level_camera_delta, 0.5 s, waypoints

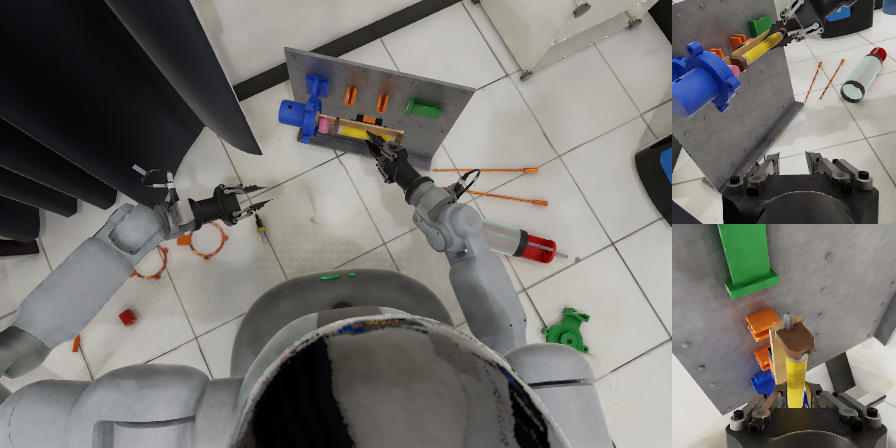R 75 946 377, -55 33 77, -12 88 -46, 20. L -162 982 253, 75 54 38, 34 17 -92, 29. Camera 1268, 0 98 18, 100 0 0

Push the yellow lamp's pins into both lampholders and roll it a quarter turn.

R497507497556501487480 L500500500500500500501
